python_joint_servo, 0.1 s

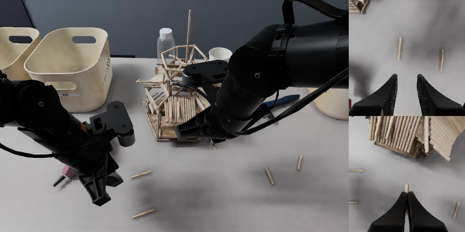R joints 50 92 -59 -7 43 26, 267 -72 123, 30 15 -94, 36 -93 -3, 3. L joints -41 87 -40 -20 34 48, 217 115 67, 15 -32 -94, -91 -42 -1, 26. Camera -18 -2 463, 71 0 -71, 2 -100 1
right.servo_j([0.871, 1.610, -1.034, -0.124, 0.750, 0.449])
right.gripper.move(0.003)
left.servo_j([-0.707, 1.514, -0.694, -0.348, 0.589, 0.833])
left.gripper.move(0.026)

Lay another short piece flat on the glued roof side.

right.servo_j([0.895, 1.683, -1.214, -0.192, 0.841, 0.637])
right.gripper.move(0.000)
left.servo_j([-0.679, 1.500, -0.665, -0.427, 0.587, 0.988])
